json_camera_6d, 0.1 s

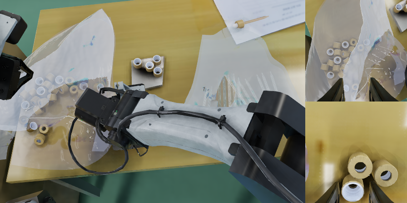R -32 72 710, 3 14 99, 99 -16 -1, 33. L -244 -55 567, 24 -9 97, 92 33 -20, 29. Camera 700, -5 -38 -92
{"right": {"position": [-0.032, 0.072, 0.710], "rotation": [-0.155, -0.977, 0.146, 0.987, -0.158, -0.011], "gripper": 0.033}, "left": {"position": [-0.244, -0.055, 0.567], "rotation": [0.298, -0.941, -0.158, 0.924, 0.326, -0.198], "gripper": 0.029}}

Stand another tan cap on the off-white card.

{"right": {"position": [-0.032, 0.072, 0.710], "rotation": [-0.155, -0.977, 0.146, 0.987, -0.159, -0.011], "gripper": 0.032}, "left": {"position": [-0.244, -0.055, 0.567], "rotation": [0.298, -0.941, -0.158, 0.924, 0.326, -0.198], "gripper": 0.028}}
